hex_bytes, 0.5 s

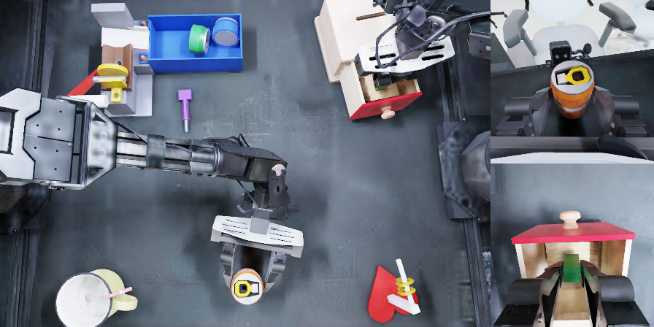R 255 666 275, 0 100 -1, -98 0 -17, 17. L 3 688 -88, -15 53 -83, -98 -1 18, 53. Camera 744, 0 98 18, 100 0 0

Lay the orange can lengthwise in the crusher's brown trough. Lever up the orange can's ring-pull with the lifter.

8177ED6E17A0785809FFF9267916A68A77777CFCD9
